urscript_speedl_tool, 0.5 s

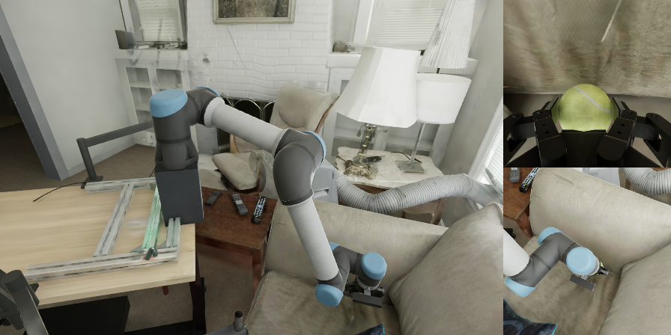R 436 936 667, 16 94 30, -95 6 31, 60. Camera 866, 0 48 88, 100 0 0

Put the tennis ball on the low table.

speedl(in_tool([-0.003, 0.029, -0.005, -0.01, 0.01, -0.07]), a=5)
rq_move(189)
